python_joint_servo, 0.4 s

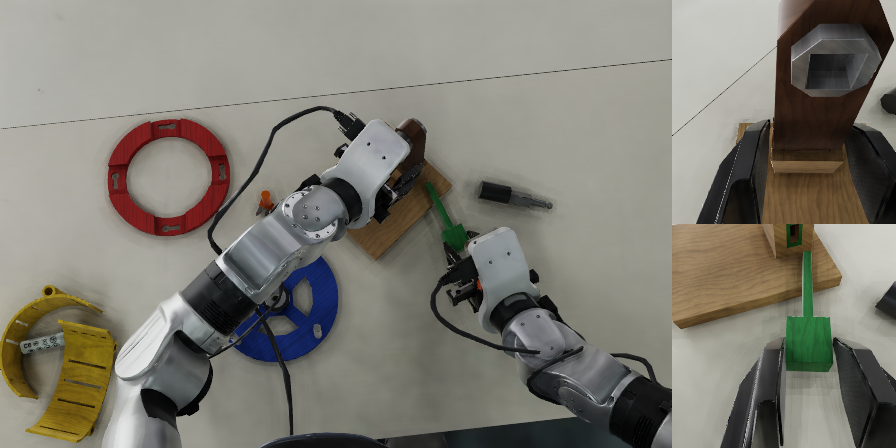R joints -25 -79 59 -25 71 -3 -21, 292 -155 28, 79 32 -53, 38 -92 1, 24. L joints -62 13 -44 22 -44 39 1, 388 -96 68, 58 -64 -51, -75 -66 -2, 39. Camera 87 -5 919, 26 -2 -97, -6 -100 0
right.servo_j([-0.433, -1.382, 1.025, -0.431, 1.241, -0.058, -0.373])
right.gripper.move(0.024)
left.servo_j([-1.080, 0.223, -0.763, 0.387, -0.767, 0.682, 0.012])
left.gripper.move(0.039)

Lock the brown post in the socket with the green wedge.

right.servo_j([-0.431, -1.386, 1.012, -0.434, 1.241, -0.074, -0.366])
right.gripper.move(0.000)
left.servo_j([-1.082, 0.221, -0.765, 0.394, -0.771, 0.696, 0.013])
left.gripper.move(0.000)
